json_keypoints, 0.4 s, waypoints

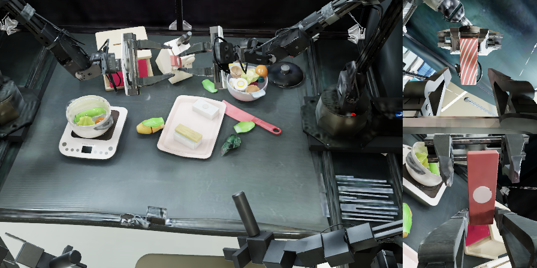R 12 -45 218, 3 98 -18, 70 11 71, 25. L -13 -18 242, -3 -99 17, 71 10 70, 56. Camera -916 -147 980, 67 4 -74, 5 -100 -1
{"right": {"points": [8.7, -162.8, 239.8, -4.2, -47.3, 202.4, 27.6, -42.3, 234.5]}, "left": {"points": [-8.6, 100.0, 221.9, 14.2, -14.6, 268.9, -39.6, -21.9, 215.3]}}

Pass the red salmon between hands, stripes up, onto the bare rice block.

{"right": {"points": [8.6, -162.8, 239.9, 1.7, -46.3, 208.4, 21.7, -43.2, 228.6]}, "left": {"points": [-6.9, 88.5, 219.6, 16.4, -26.5, 265.0, -37.1, -33.4, 211.9]}}
